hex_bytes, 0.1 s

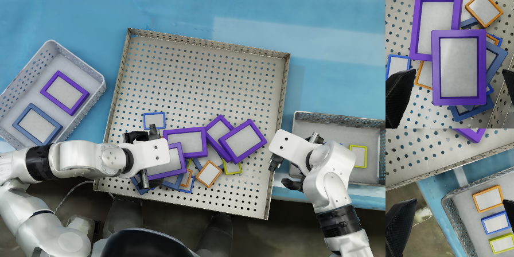R 216 862 92, -15 99 8, 48 0 87, 85. L -74 865 101, 50 86 11, 18 2 -98, 85. Camera 966, 0 98 19, 100 0 0

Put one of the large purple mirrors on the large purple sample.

7F67FA7FD8027FB7F60007FD81080F7FE7F580B000
